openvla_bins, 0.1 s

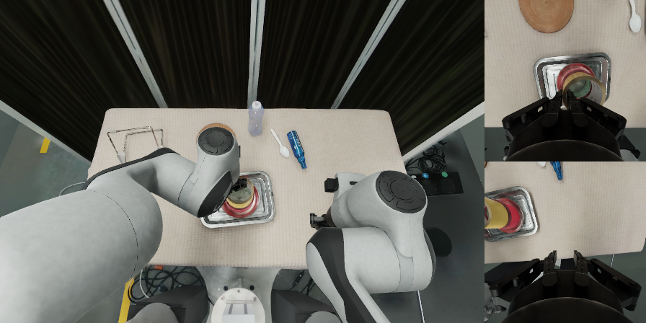R 229 173 653, 0 40 92, 100 8 -3, 38. L -50 90 767, 0 40 92, 100 0 0, 10. Camera 858, 0 -39 -92

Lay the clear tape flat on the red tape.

128 128 128 128 128 128 115 128 128 129 128 128 128 1
